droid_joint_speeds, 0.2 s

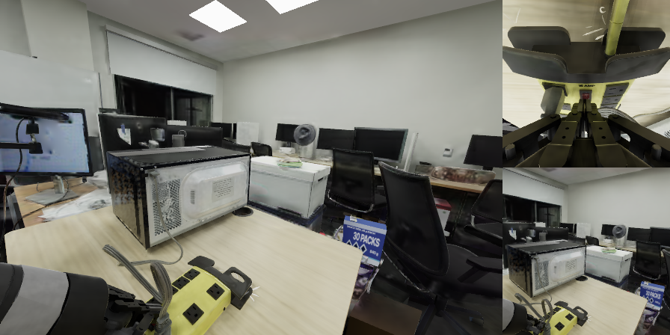R joints -265 -78 152 -167 -45 93, 333 -272 69, 71 3 -71, -5 100 0, 1. Camera 223 -531 376, 80 56 -22, 59 -81 6

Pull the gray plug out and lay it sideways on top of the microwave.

[0.00, -0.09, 0.02, 0.09, 0.00, -0.01, 1.00]
